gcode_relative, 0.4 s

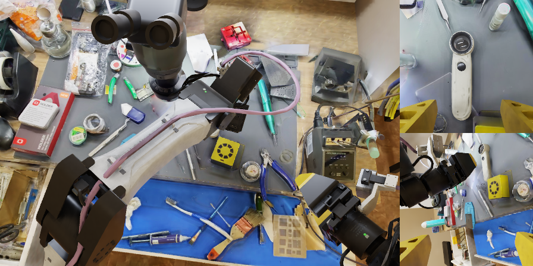R 268 -204 199, 66 62 -43, -15 -45 -88, 72. L 459 -42 90, 45 -7 -89, -19 -98 -1, 55. Camera 128 -30 761, 37 5 -93, 12 -99 0

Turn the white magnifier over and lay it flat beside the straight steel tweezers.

T1 G91 G1 X0.0 Y0.0 Z0.0 A0.0 B0.0 C0.0 S73.0
T2 G91 G1 X0.1 Y1.0 Z-0.7 A0.1 B0.0 C0.0 S56.0
